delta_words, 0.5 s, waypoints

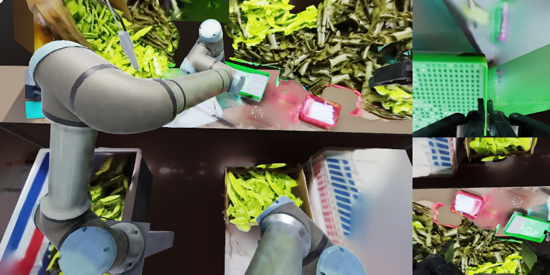R 390 331 284, 4 87 50, -100 0 8, 88. L 39 707 690, 11 94 32, -94 0 34, 5. Camera 763, -2 90 44, 100 3 0

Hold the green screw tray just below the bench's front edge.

L right 1 up 7 away 1 tipaway 0 close 5
